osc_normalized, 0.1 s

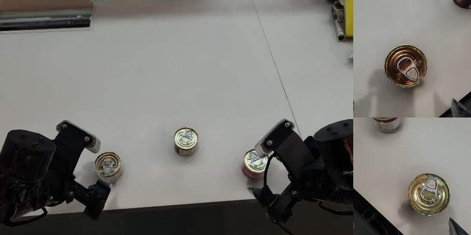R 180 -174 80, 46 42 -78, 66 -75 -1, 88. L 203 161 74, 52 -35 -78, -56 -83 0, 88. Camera -42 9 609, 56 -3 -83, -6 -100 0

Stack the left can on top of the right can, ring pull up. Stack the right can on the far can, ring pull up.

[0.060, -0.044, -0.044, 0.011, 0.009, -0.008, -1.00, 0.038, -0.034, -0.057, 0.000, 0.000, 0.000, -1.00]
